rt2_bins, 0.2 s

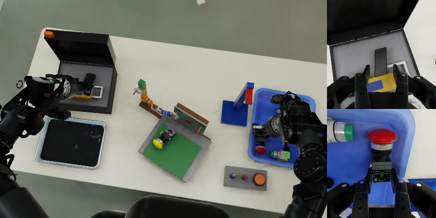R 425 -310 33, 3 11 -99, -4 99 10, 33. L 489 352 119, 49 -11 -87, -20 -98 2, 49. Camera 105 3 1154, 31 5 -95, 15 -99 0

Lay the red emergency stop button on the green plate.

0 124 129 150 129 128 128 255 128 128 128 128 128 128 108
